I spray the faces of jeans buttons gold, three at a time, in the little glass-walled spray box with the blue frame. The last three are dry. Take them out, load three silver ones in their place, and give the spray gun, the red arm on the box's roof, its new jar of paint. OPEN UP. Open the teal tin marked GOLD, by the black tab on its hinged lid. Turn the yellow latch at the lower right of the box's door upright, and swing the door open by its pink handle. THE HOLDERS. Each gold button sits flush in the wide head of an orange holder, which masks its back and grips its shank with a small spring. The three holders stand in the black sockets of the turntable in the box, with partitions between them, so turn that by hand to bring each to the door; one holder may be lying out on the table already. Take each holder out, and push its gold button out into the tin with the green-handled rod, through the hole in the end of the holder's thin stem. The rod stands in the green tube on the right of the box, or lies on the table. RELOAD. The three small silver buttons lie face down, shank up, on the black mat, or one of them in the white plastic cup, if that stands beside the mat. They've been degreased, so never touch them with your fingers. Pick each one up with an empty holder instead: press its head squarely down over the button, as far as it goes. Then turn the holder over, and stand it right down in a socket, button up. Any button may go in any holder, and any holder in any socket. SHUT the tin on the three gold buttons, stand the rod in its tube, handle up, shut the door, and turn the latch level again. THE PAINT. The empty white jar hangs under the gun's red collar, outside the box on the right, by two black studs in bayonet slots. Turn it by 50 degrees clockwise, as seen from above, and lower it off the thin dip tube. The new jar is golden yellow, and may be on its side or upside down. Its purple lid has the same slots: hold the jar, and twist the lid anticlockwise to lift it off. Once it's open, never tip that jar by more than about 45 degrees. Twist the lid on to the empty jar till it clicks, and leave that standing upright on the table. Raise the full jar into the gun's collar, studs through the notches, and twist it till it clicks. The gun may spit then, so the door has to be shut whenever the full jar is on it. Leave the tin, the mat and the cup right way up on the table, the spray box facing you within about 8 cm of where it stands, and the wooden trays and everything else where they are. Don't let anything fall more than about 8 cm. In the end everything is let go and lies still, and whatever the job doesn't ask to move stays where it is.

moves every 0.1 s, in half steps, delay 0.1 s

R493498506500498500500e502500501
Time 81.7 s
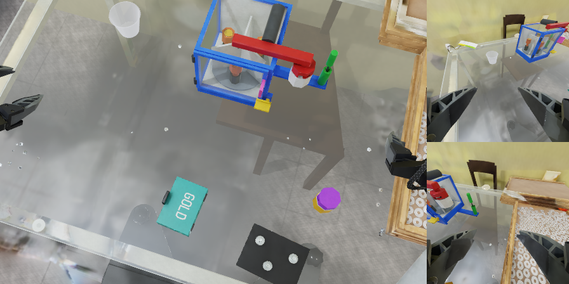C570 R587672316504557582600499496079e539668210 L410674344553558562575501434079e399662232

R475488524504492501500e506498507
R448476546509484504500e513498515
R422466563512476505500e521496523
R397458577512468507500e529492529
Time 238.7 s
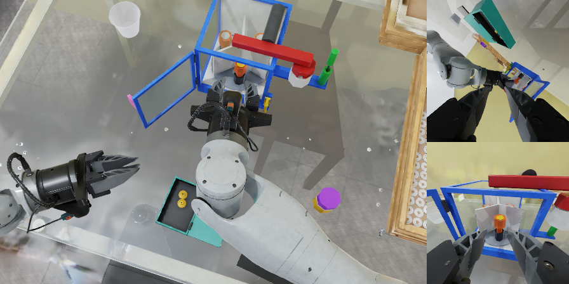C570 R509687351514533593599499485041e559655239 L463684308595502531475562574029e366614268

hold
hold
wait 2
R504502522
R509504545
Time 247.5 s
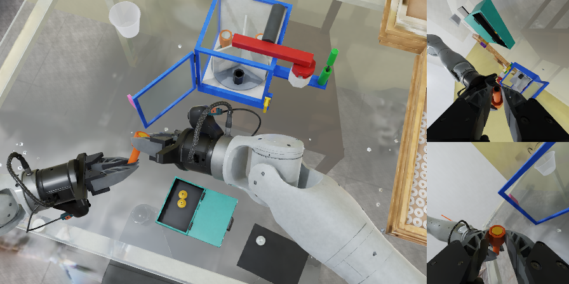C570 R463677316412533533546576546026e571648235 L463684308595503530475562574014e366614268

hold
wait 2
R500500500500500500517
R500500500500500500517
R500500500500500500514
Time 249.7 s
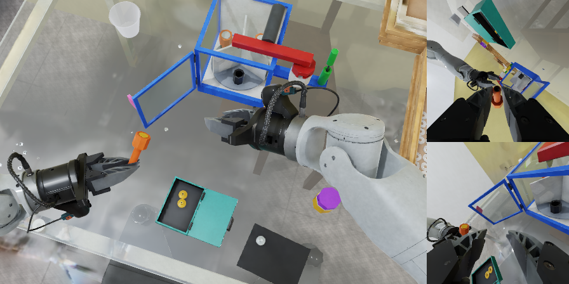C570 R503677328426550545567555549042e586633230 L463684308595502530475562574014e366614268

R767482556519524443500e549416459
R706480544514522461500e533440468
R606478516505510482500e515468481
R547492503502504491500e506486492
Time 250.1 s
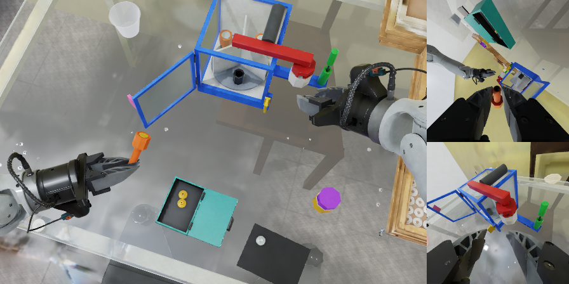C570 R542675337449563558585529543042e593621224 L463684308595502530475562574014e366614268

R531494506503504495500
hold
hold
hold
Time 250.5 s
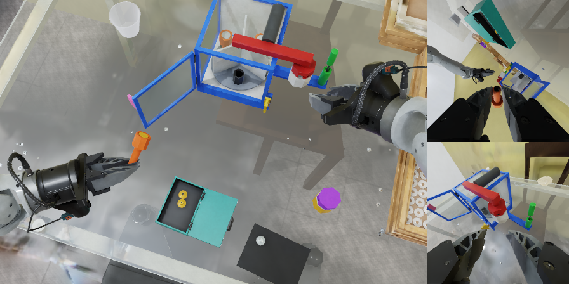C570 R547674337452564560587526542042e593619224 L463684308595502530475562574014e366614268

hold
R511502516505502496500e498504507
R536510554517504493500e491514521
R556518588530504487500e482526538
R561530593532500481500e478530546
R550534575528498482500e477528544
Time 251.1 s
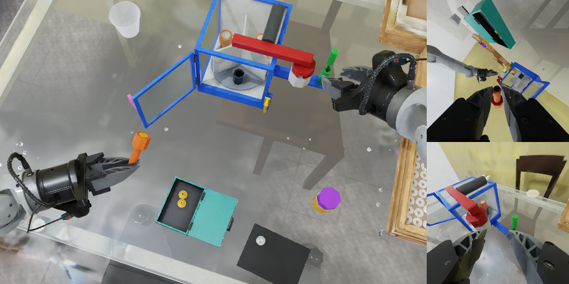C570 R556676350458557570589511544042e591622228 L463684308595502530475562574014e366614268

R530526548517498487500e481520530
R511514518505498495500e491510513
R497502505
hold
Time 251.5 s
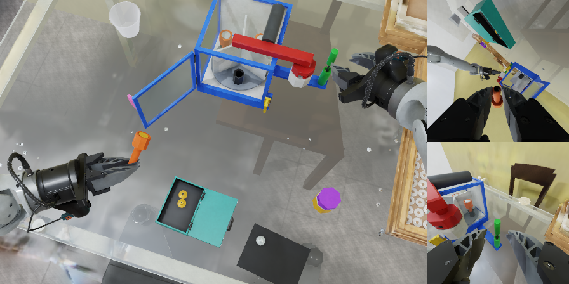C570 R561680358461553575589500546042e588625233 L463684308595502530475562574014e366614268

hold
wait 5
R496506509500500500491 L503500497488500503490
R491512519500500500491 L507502494479498506490
R488512522500500500494 L506498492477498506490
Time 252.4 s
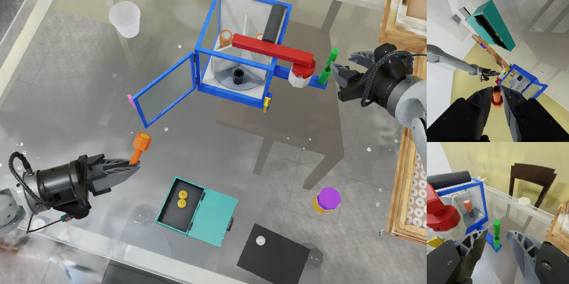C570 R561681359461553575589500546036e588626234 L463685308595506531473566570014e365613268

R486512523 L508498492477498508490
R488514522 L508498492476498509490
R488512522 L510496491477498506490
R493506512502500499468 L510496491473496508490
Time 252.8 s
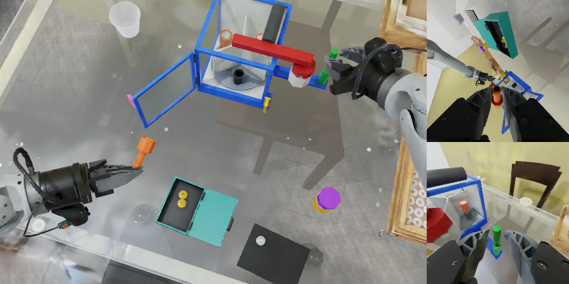C570 R559683363461553575589500546033e585628239 L465685306594516530468575558014e364609267

R495500505502500499468 L512496490467496509490
R500502500500500500481 L513494488466496512490
R500502500500500500488 L514494490468496511490
R500502500500500500488 L515494487467498509490
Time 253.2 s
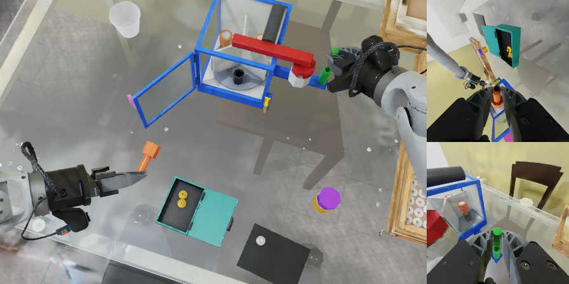C570 R558683365461553576589500546014e584628240 L466687304591531528460583538014e363603265

R498502501500500500488 L515496487465498510490
L514496490468496511490
L514494490468496511490
R500490500 L512494492473498508490
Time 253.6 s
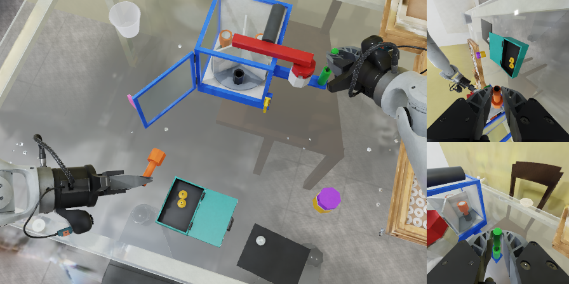C570 R558683365461553576589500546014e584628240 L469688301587545521452586514014e362600264

R500478500 L511492495481498505490
R500468500 L507496496483498505490
R502466499 L509494495485500504490
R502466501 L508496498485500504490
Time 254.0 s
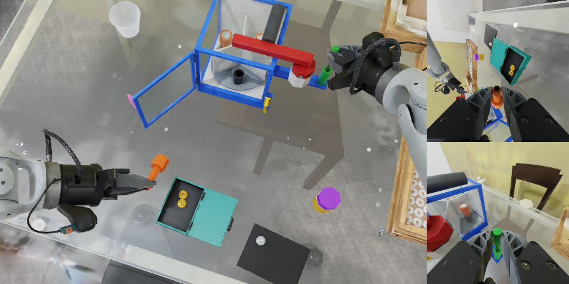C570 R557680365461553575589500546014e585627240 L470688299583554513446584495014e362600264

R502464501 L511496495485498504490
R502462501 L509496495483498505490
R502466501 L509494493485500504490
R502466501 L508494498487500504490
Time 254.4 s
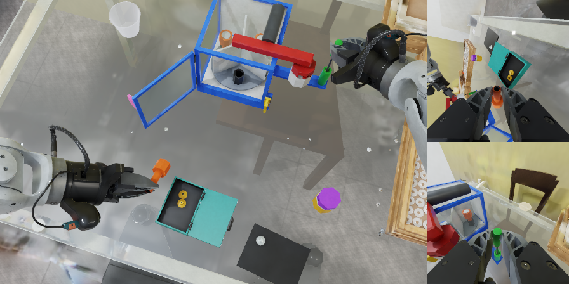C570 R557675365461553575589500546014e586625239 L471688297581559507443580484014e362600265

R502464501 L509496495485498504490
R502462501 L510496497485498504490
R502464501 L509496495485500504490
R504472501 L508496498490500503490
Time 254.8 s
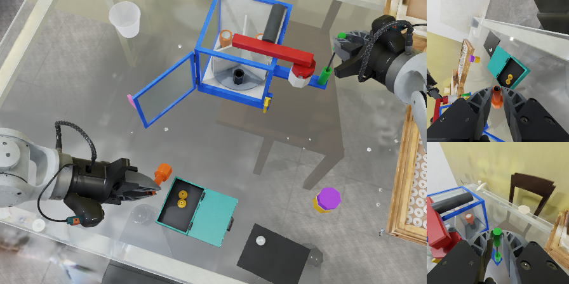C570 R557669365461553575589500546014e587623239 L472689296578562500440575473014e363602266

R504484501 L508498498483498505490
R504492501 L510500491470496511490
R502494501 L514498492468498511490
R502494501 L515496494467498509490
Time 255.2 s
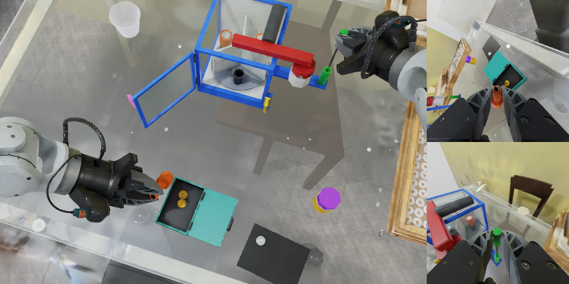C570 R557667365461553575589500546014e587623238 L473689294575566492437567461014e364604268

R502496499 L515498494467496509490
R502496499 L513498494470496511490
L508498500483498507490
L509498502485498504490
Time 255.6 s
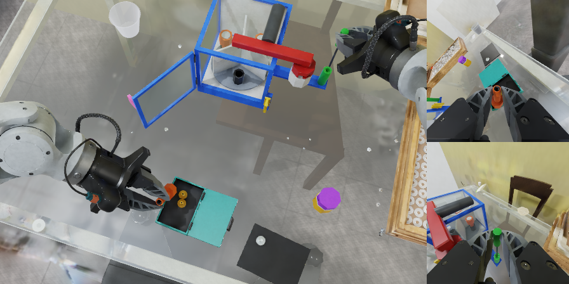C570 R558666365461553576589500546014e588623238 L476690290570568476433549444014e367611273

L507500496477496506490
L508500498479498508490
L508500500481498507490
L510498499483496505490
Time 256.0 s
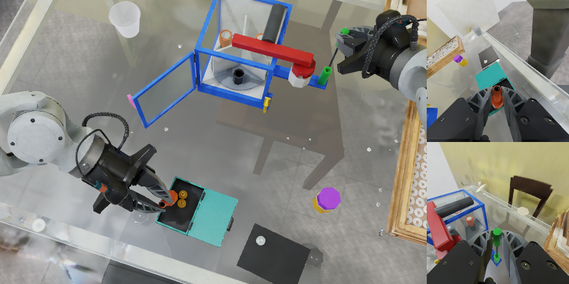C570 R558666365461553576589500546014e588623238 L477690289566567466432536436014e369614276

L508498498483496505490
L506498498485498506490
L506500500485498506490
L506500498483498505490
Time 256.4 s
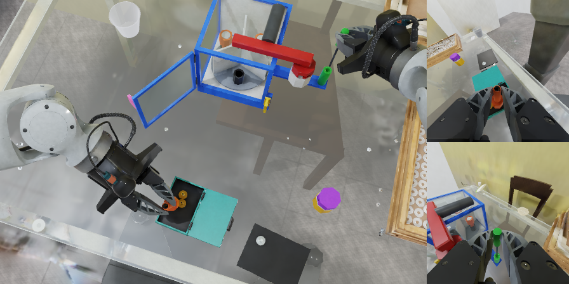C570 R558666365461553576589500546014e588623238 L479690287564565459432524431014e372617279

L506500498483498505490
L506500498485498506490
L505500496483498507490
L507502494481498505490
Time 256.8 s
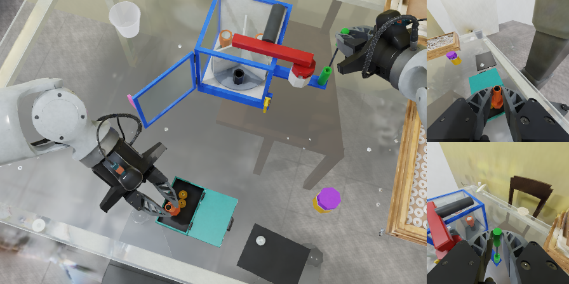C570 R558666365461553576589500546014e588623238 L480690286562562452432512427014e374620281

L507502496481498505490
L505502496485498506490
L502500501493498504490
hold
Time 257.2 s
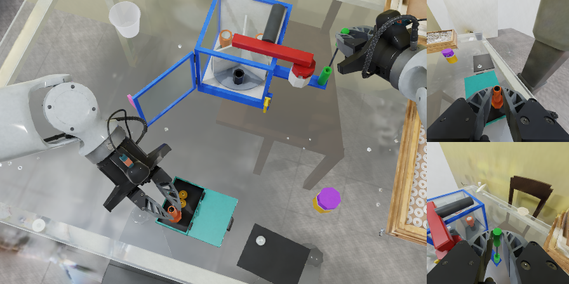C570 R558666365461553576589500546014e588623238 L481690285561558446433500426014e377622283

hold
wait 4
R491496484498494501490e505494495
R467484441490478501490e518478476
R441476388481460499490e531460456
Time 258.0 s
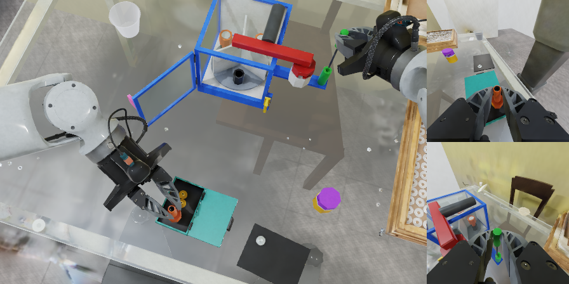C570 R556665362458554573587501549014e589621236 L481690285561558445433500426014e377623284

R434472352475454499490e534450443
R446478353475460499490e529454442
R466486395484474500490e517468458
R487496454494490500490e507486479
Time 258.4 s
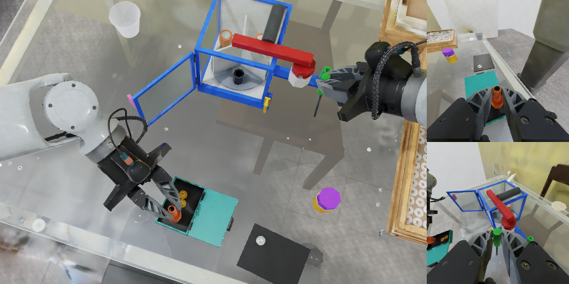C570 R544660335440563549570511571014e594613227 L481690285561558445433500426014e377623284

R496502487
hold
hold
hold
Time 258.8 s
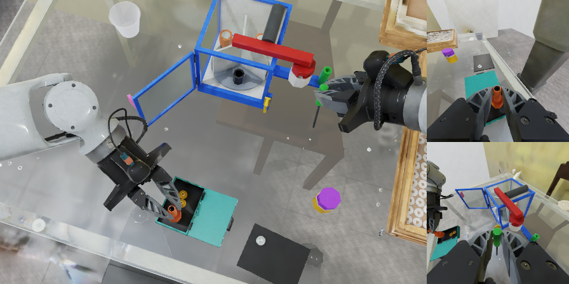C570 R543660331439564546568512572014e595613226 L481690285561558445433500426014e377623284

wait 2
R450506483501484502490e496510509
R329516432506444507490e483538530
R210510355513402515490e468572548
R296502387508432512490e474554534
R315484361513432517490e468560528
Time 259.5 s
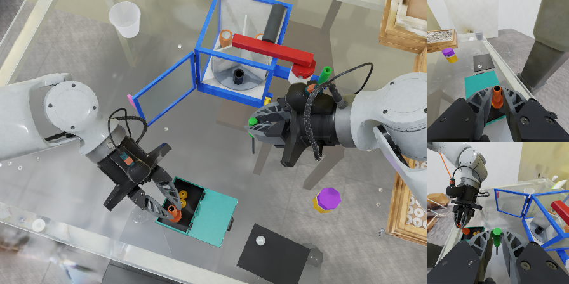C570 R508662314422560520532511594014e591620231 L481690285561558445433500426014e377623284

R314472326524418518490e458572526
R337468336518428520490e458566522
R437480432507472510490e479530508
R486492487503494503490
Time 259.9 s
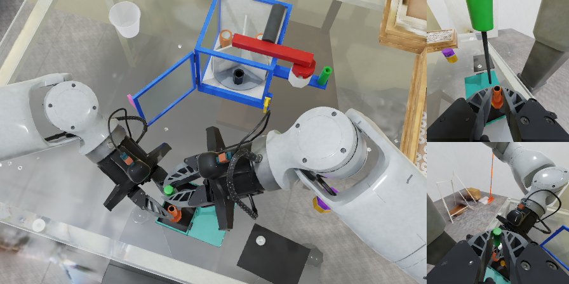C570 R479658287415551489487500599014e585631235 L481690285561558445433500426014e377623284

hold
hold
hold
R498502499501500504490
R498506501500500506490
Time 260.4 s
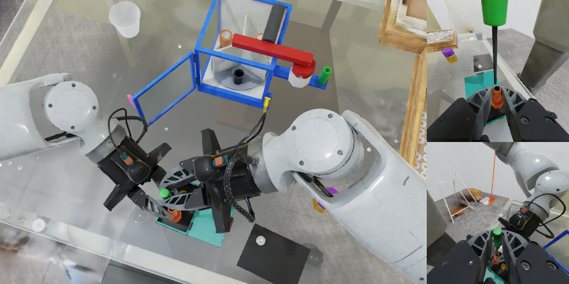C570 R478658286414550488486499599014e584632235 L481690285561558445433500426014e377623284

R501510502
R503512503499500502490
R501512502
R500514500
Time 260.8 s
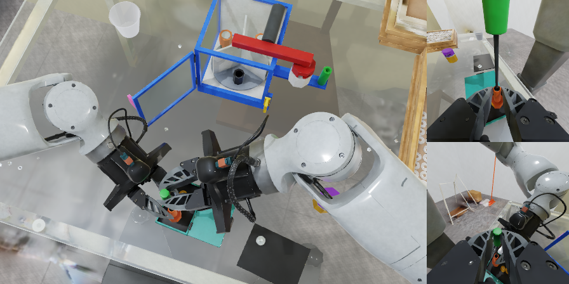C570 R478659286413548488486499599014e584633234 L481690285561558445433500426014e377623284

R499512498
R499512498
R500512500
R498512501
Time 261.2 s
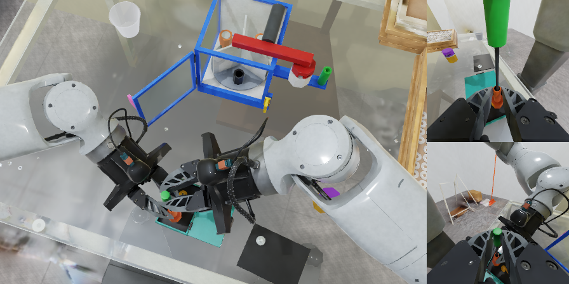C570 R478661286413548488486499599014e584633234 L481690285561558445433500426014e377623284

R498508501
hold
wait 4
R500520500
R500540500
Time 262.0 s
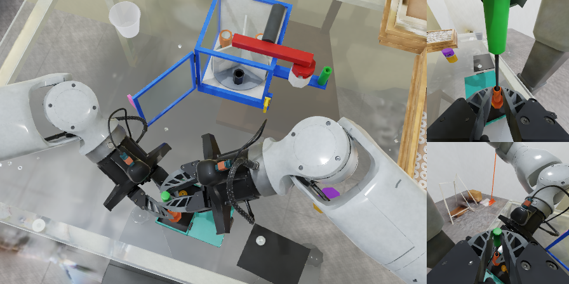C570 R478663286413548488486499599014e584634234 L481690285561558445433500426014e377623284

R500552500
R499552498
R499546498
R499542498
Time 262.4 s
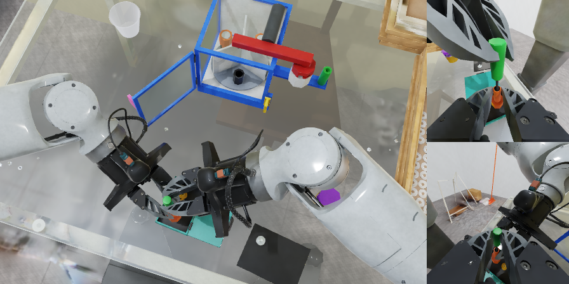C570 R477673286413547488486499599014e582636233 L481690285561558445433500426014e377623284

R500532500
R500524500
R500514500
R500508500
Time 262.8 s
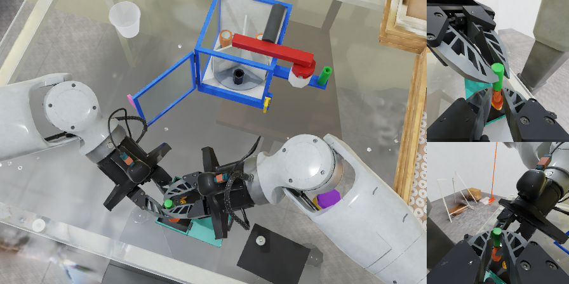C570 R477678286413547488486499599014e581638233 L481690285561558445433500426014e377623284

R502466499
R502426499
R502402501
R505404503
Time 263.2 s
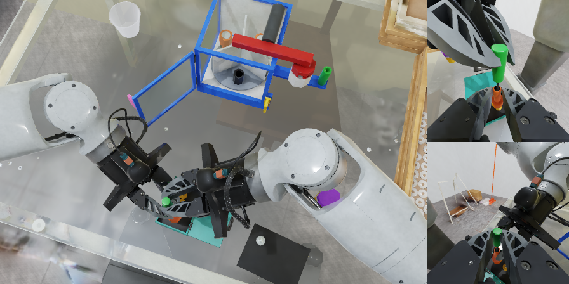C570 R477670286413547488486500599014e582636233 L481690285560558445433499426014e377623284

R505422503
R505436503
R504466501
R505488503
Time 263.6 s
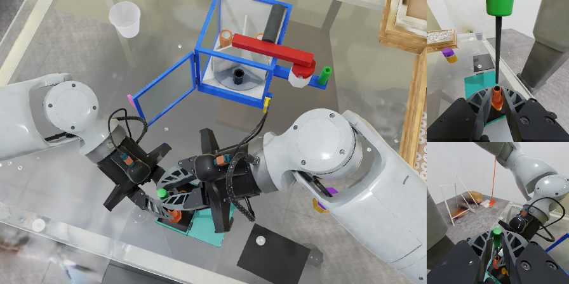C570 R477656286413547488486499599014e584632235 L481690285561558445433500426014e377623284

R504498501
R504498501
R504498501
R504498501
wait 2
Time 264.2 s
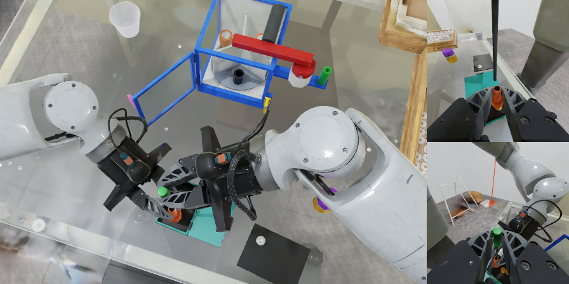C570 R478655286413547488486499599014e585631234 L481690285561558445433500426014e377623284

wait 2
R525506530495514497490e508492492
R597518602483550492490e525472470
R696528673473588487490e541450447
R775526689470606483490e546436433
R682512609485566490490e526460459
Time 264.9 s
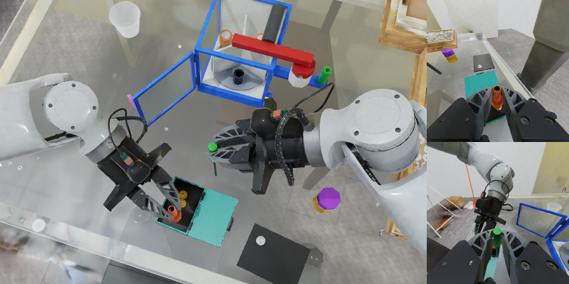C570 R496658304415551510518511598014e589627230 L481690285561558445433500426014e377623284

R670500573492554492490e518466462
R650498553490548494490e516470467
R607500534494532493490e511480478
R521498507499506498490
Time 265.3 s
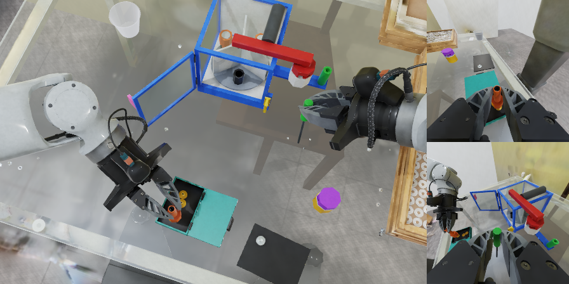C570 R536659324431559541561518577014e594618221 L481690285561558445433500426014e377623284

hold
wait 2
R510506528506506498490e494510510
R540514597517522495490e483532536
R570526661527542494490e467556559
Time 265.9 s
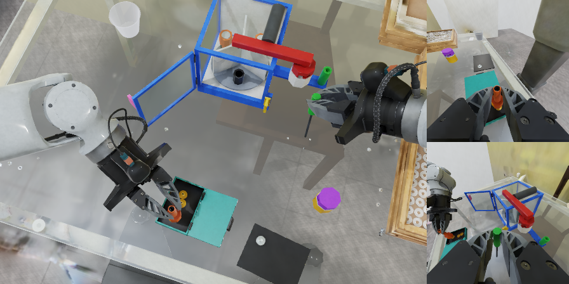C570 R541659330435559548567514573014e593620222 L481690285561558445433500426014e377623284

R586536679530552496490e453570569
R579544648523548500490e449566562
R553538591513532501490e460546542
R519520536504514501490e482520518
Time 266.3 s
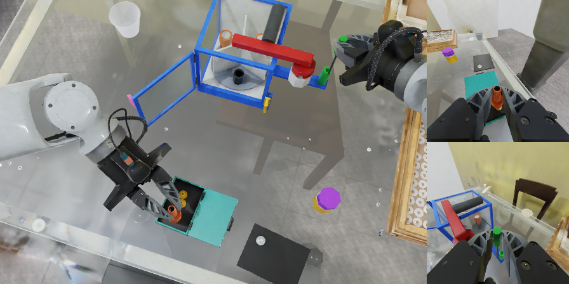C570 R557666361458550576587500549014e586630233 L481690285561558445433500426014e377623284

R503504510
hold
hold
hold
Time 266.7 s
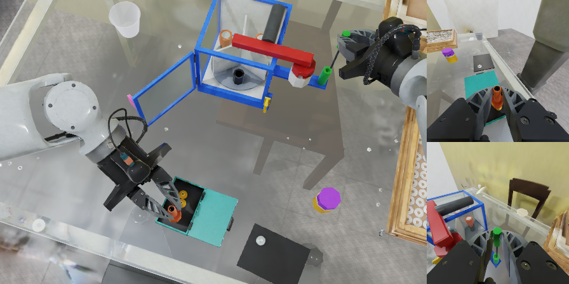C570 R558667364461549578589499546014e584633235 L481690285561558445433500426014e377623284

R498508499503500503490
R496512499506500507490
R499522498
R502524499
R500536500
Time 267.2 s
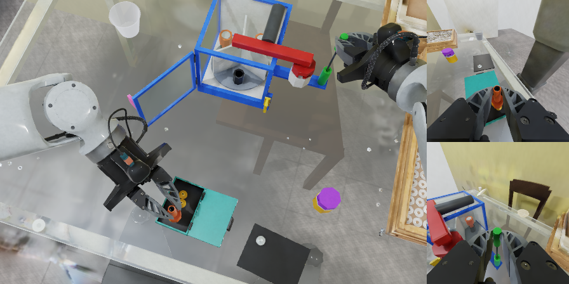C570 R558669364459545579589500546014e583634235 L481690285561558445433500426014e377623284

R498550499
R499560496
R499560496
R499538496
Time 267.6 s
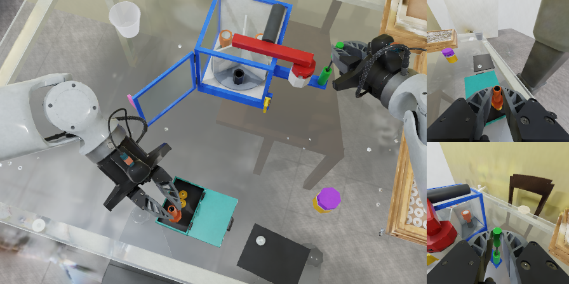C570 R558678364459545580589500545014e581636235 L481690285561558445433500426014e377623284

R497522497
R498512501
R498512499500498500528
R498508499500498500528
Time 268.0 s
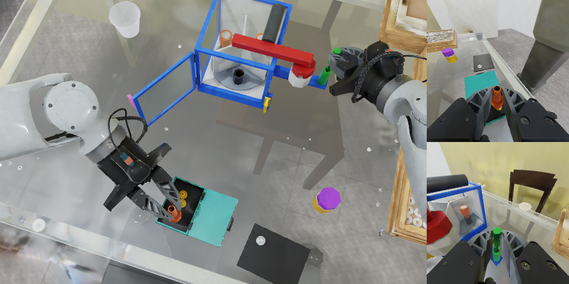C570 R558682364459545579589500545016e580638236 L481690285561558445433500426014e377623284

R499504498498500501521
hold
hold
hold
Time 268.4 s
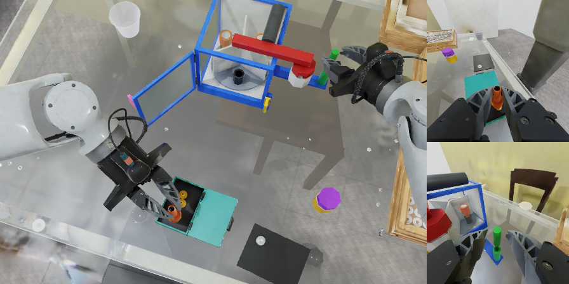C570 R558683364459545579589501546039e581638235 L481690285561558445433500426014e377623284

hold
R512478476
R524456452
R526466466
R511490489
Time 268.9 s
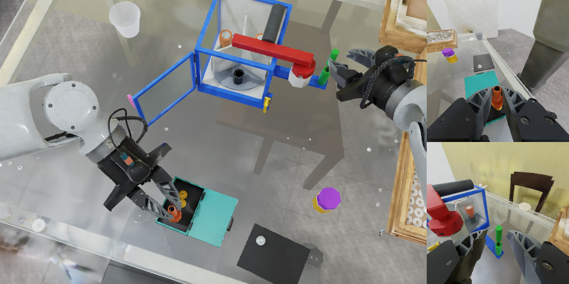C570 R560678360458545579589501546039e583636231 L481690285561558445433500426014e377623284

hold
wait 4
L517498495e508508506
L556492484498504501490e531526522
L600478470498508501490e560544537
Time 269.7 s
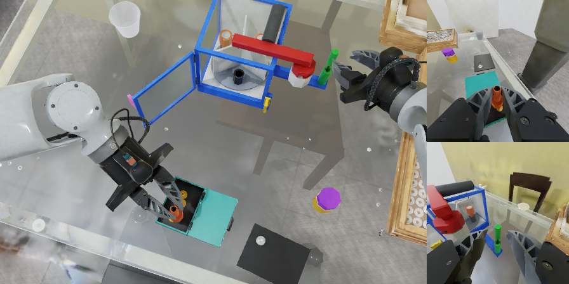C570 R561677358459546579589501546039e584635230 L484690285560558445433499426014e379624285

L620466462498510501490e577550545
L609460459498508501490e575542539
L572470469500506500490e553526525
L530486487e524510510
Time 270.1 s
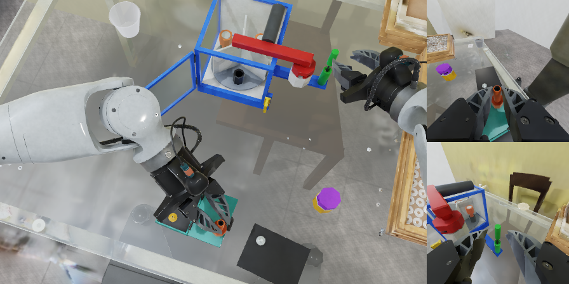C570 R561677358459546579589501546039e584635230 L504685277556558441429497429014e392632292

L508496498
hold
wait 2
L523504494e516518500
L577516478503496497490e554556491
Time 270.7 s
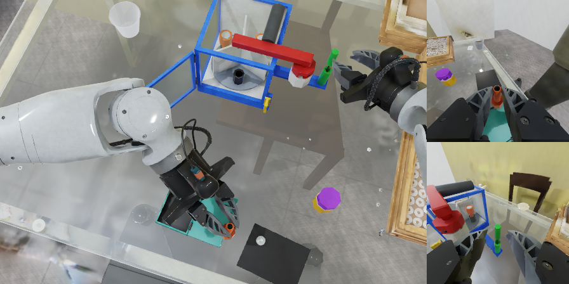C570 R561677358459546579589501546039e584635230 L507684276556558441429497430014e396635293

L616518463502490493490e581584477
L600508464498488492490e567572473
L547500481497494497490e531534483
L509500495
